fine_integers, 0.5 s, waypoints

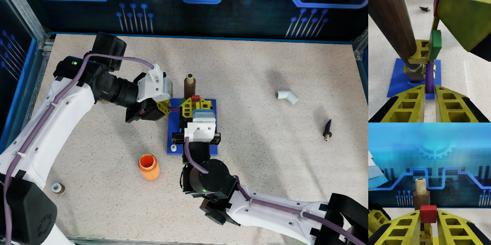R 339 17 279, 99 4 15, 4 -100 -1, 17. L 354 86 221, 3 -78 -63, -100 -5 1, 9. Camera 34 34 826, 43 1 -90, 4 -100 1
33923,1677,27901,-20265,-263,-23455,1723,35417,8580,22130,17379,-16425,8207,881

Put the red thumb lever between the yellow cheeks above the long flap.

33971,1610,27610,-20267,-385,-23480,0,35422,8646,21888,17201,-16255,8355,0
